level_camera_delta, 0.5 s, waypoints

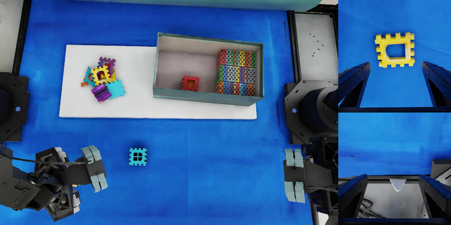R 354 530 -35, 2 100 0, 2 0 100, 58. L -220 609 -57, 0 100 0, 36 0 -93, 58. Camera 655, 6 98 20, 100 -6 0

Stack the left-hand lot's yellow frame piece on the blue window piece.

R500500500500500500499 L497535500500495500501
